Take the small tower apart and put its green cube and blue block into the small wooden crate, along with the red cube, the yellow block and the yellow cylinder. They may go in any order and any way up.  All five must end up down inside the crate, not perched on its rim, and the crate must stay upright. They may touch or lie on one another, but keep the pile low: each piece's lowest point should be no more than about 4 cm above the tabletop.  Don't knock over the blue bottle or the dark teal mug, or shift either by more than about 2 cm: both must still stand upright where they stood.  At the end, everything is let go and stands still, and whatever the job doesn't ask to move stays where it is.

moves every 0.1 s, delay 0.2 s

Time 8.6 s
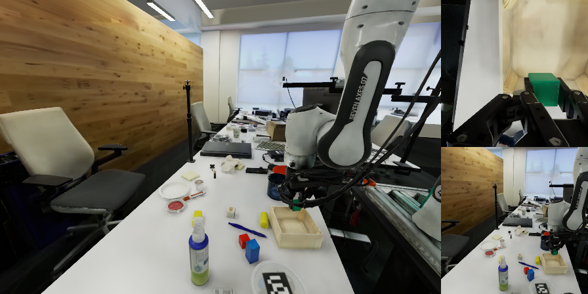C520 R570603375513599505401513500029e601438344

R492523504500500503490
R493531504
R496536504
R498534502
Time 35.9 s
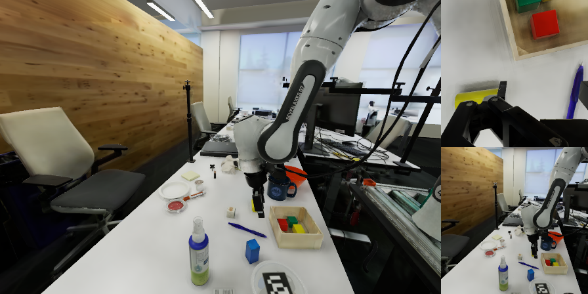C520 R542611378525597493475500403080e591453362

R502499501
R504485503501499502500
R506471504502498504500
R506461520503495511500
R508454533504492517500
R512472544503491519500
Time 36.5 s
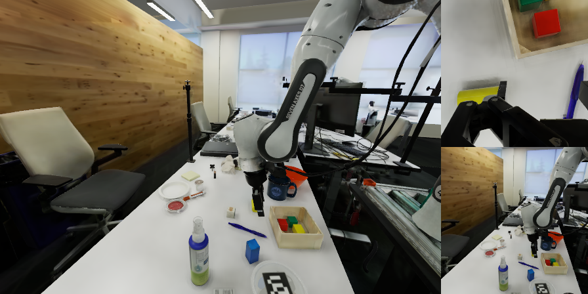C520 R541608380523597495477500403080e594451362

R516493548502491518500
R509508538502493514500
R498516526502496511500
R491517511501497507500
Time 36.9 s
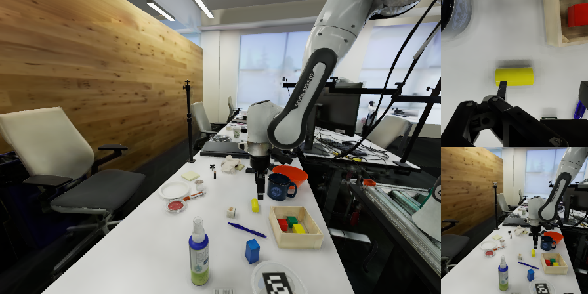C520 R543603396506600499486500401080e600446365

R488517502501498505500
R489515500500498503500
R490513501
R492509501
